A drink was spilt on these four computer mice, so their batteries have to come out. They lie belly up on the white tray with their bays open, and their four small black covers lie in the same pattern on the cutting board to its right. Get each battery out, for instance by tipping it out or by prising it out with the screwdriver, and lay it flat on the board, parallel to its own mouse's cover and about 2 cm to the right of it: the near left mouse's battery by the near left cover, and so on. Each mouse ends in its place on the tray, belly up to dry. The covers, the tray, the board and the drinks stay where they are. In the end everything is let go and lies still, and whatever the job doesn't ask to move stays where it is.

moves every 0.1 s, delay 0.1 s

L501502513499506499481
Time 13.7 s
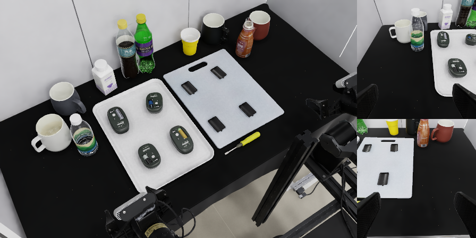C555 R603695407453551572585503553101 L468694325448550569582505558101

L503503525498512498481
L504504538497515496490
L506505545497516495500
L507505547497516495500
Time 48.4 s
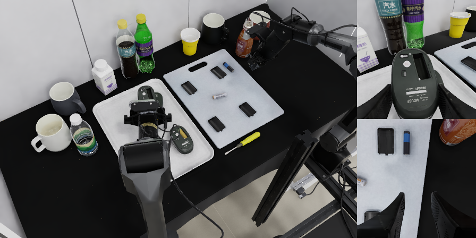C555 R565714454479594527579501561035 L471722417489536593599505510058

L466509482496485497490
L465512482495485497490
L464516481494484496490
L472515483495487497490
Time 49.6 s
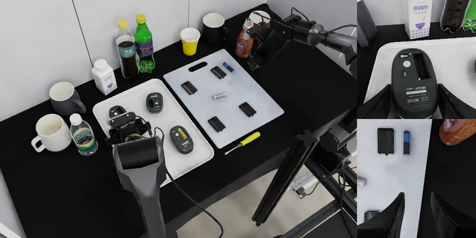C555 R565714454479594527579501561035 L451733407462548579590500543058

R488505492499483497500 L499504498498501500527
R484507490498479496500 L500503498498501500527
R482509489498477495500 L500503498498501500521
R482511489498476495500 L501503499
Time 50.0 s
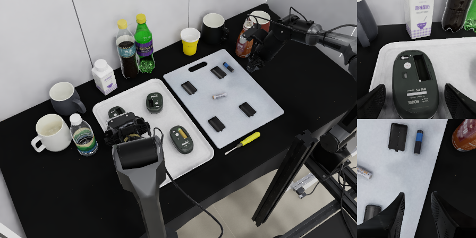C555 R561714452477595522568499574035 L450733407462548579590500543081

R482511489498476496500 L501493499501499500500
R482510489498475496500 L500483499504498501500
R482510489498476496500 L506470497508496501500
R483510488498476497500 L514462494511494501500
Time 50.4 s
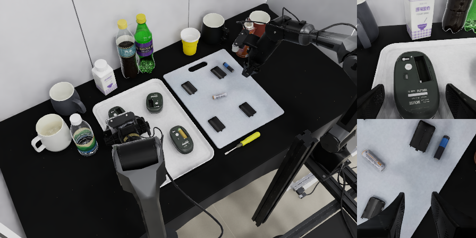C555 R556716448475596514546498589035 L450731406462547579590500544082

R487508491499483498500 L514469494509495501500
R489508492499485498500 L520478490507496501500
R488508493499485498500 L529486486505497500500
R488508493498484498500 L534489484504498499500
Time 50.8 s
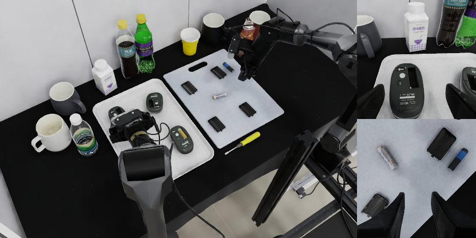C555 R552718446475596509527498596035 L457723405458540581588497547082

R487508492498483498500 L535492483
R487508491498483499500 L536494482501498500500
R488508491498483499500 L535496482
R488509491499483499500 L535497481499499501500
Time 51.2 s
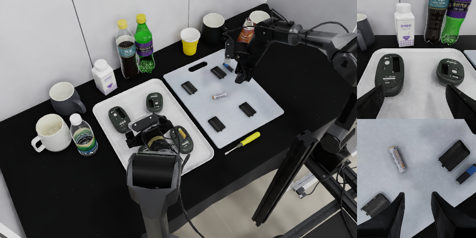C555 R548719444474597503510499600035 L470721400458539582588495547082

R487509491499483499500 L535499480
R487508491499483499500 L533499481499500501500
R487508491498483499500 L533500481498500501500
R488508491498483500500 L534500481
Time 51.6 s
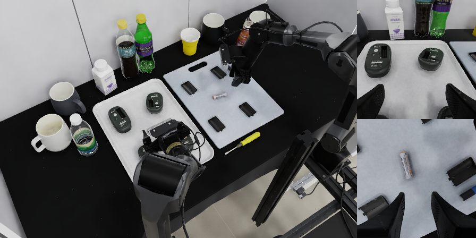C555 R544721442474597499491499600035 L482722395459541582589497546082

R489508491498484500500 L532500482498499501500
R492507493499489500500 L520499487
R493507494499490500500 L517499490499498501500
R493506494499491500500 L516499492
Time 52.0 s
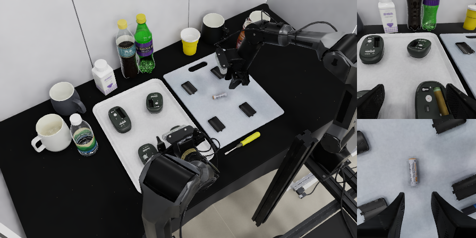C555 R541722440474596494476499597035 L492722390460543581589498545082

R493506495498492500500 L517499492499499501500
R494506495498493499500 L514499493
R495506495498494499500 L511500494
R496506495499494499500 L509500495499499501500
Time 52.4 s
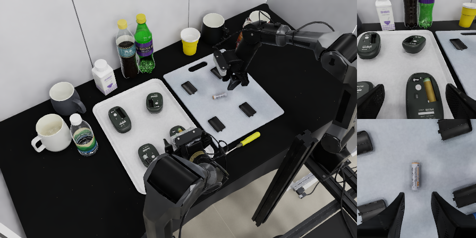C555 R540722439474596492469500595035 L498722388459543580589499545082

R496505496499495499500 L509500496
R496505496499495500500 L509499496
R496505496498496500500 L508499496
R497505496498496499500 L507499497499499501500
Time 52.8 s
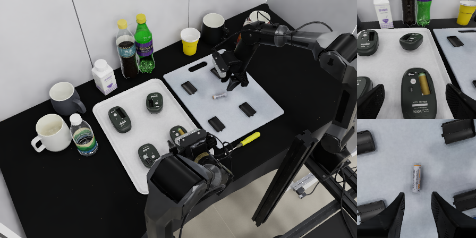C555 R539723438474596491465499594035 L501723387459544580589500545082

R497505497498497499500 L504499498
R498505498 L502499498
R499505498
R499504498
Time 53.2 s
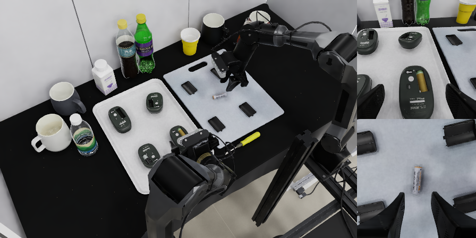C555 R538723438474596490463500593035 L502723386459545579589500546082

R499504498
R499503498
R499502498
hold
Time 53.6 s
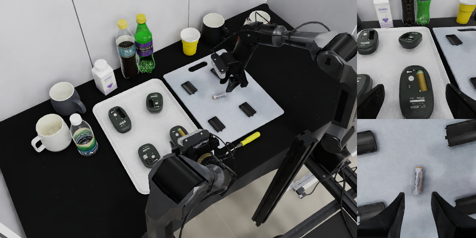C555 R538724438475596488462501593035 L502722386459545579589501546082

hold
hold
hold
R493509499501501500500
R485518497502502499500
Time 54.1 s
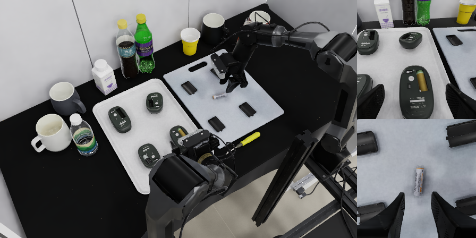C555 R538724437475596488462502592035 L502722386458545579589501546082

R487524498502504499500 L499515504501499500500
R492525501502506498500 L498526508
R499518503501505498500 L498524508
R502516503501505498500 L498521505
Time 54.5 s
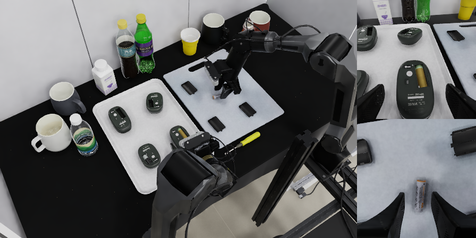C555 R534731436476596488464502593035 L502728387457544579588502547082

R502515503501504498500 L498519502
R502512503501503499487 L497514501500500499486
R503508502501502499487 L496507500500500500486
R503504502502502499494 L496503499500500500492
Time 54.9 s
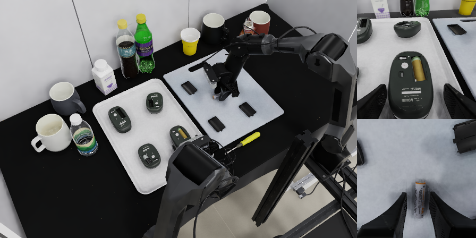C555 R534734436477597489467503594026 L503733388458544579589501546073

R503503502 L496502498
R502503502 L495502498
R502503502 L495502498
R502502502501501500477 L496501499500500500460
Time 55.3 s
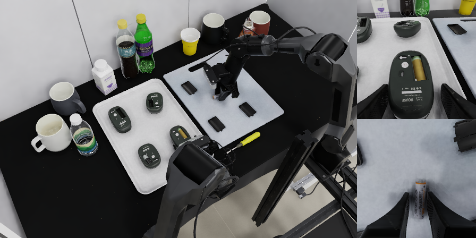C555 R534735436477597490468502595023 L502733388458544579589501546069

R501501501501500500477 L498501500500500500460
R501500501500500500488 L499501500500500500460
R501500501500500500488 L500500500500500500460
R501495500500500500488 L500495499500500500460
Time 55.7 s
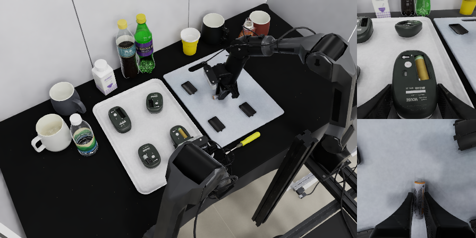C555 R534735436477597490468502595013 L502733388458544579589501546057

R501490500 L500490499
R501480500 L500481500
R500471500 L500473500
R499475501 L500479500
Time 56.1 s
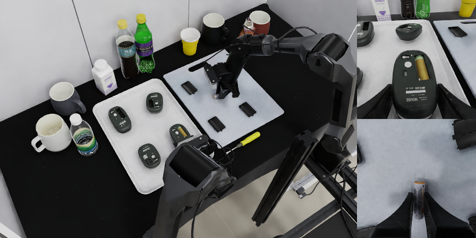C555 R534733436478597491468502595013 L501730388458543580589502546057

R499483501 L502487501
R499491501 L504493502
R499493500 L505495503
R499492501 L505495503
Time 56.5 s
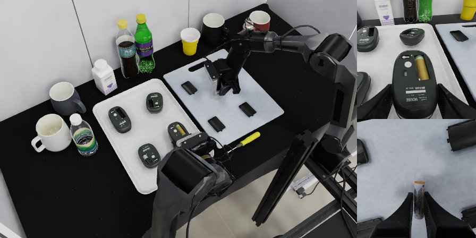C555 R534729436478597491468502595013 L500727387457544579588503547057

R499494501 L505495503
R499496501 L504496502
R500498500 L502498501
hold
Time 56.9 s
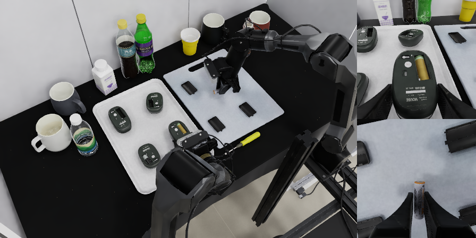C555 R534728437477597491468501595013 L501726388457544579588501547057

hold
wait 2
R496500503500507499490
R493499506500514499490
R490499510500520498490
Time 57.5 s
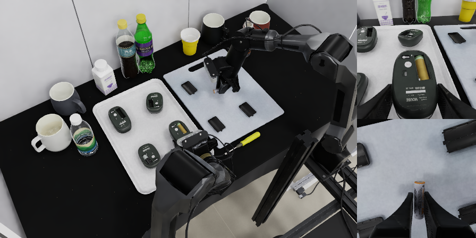C555 R534727437477597492472501596013 L501726388458544579588501547057

R488502511500522498490
R487504511500523498490
R487506511500524498490
R488506511500524498490
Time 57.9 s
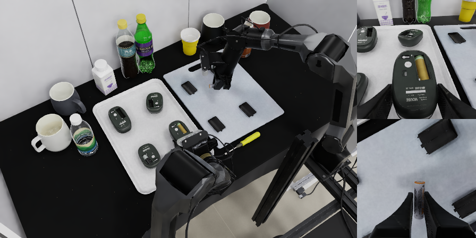C555 R530726440477597498497501600013 L501726388458544579588501547057

R487505511500524499490
R487505511500524500490
R486505512500524501490
R486505512500524502490
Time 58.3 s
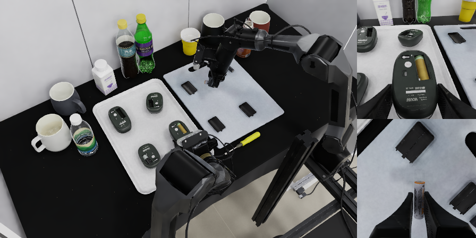C555 R527726444479598505525501597013 L501726388458544579588501547057

R486505512501524502490
R486505512501524502490
R485506513501524503490
R485507513501524503490
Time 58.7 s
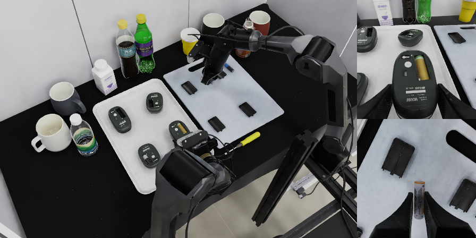C555 R523727447480597511550501586013 L501726388458544579588501547057

R485508513501523504490
R486510511501522503490
R488512510501521503490
R491514507501517502490
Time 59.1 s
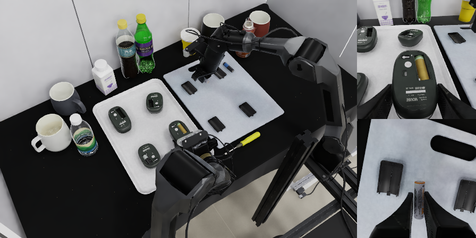C555 R519728450481597517572502570013 L501726388458544579588501547057

R493516505500512501490
R494517503500506499490
R495517502
R496513502
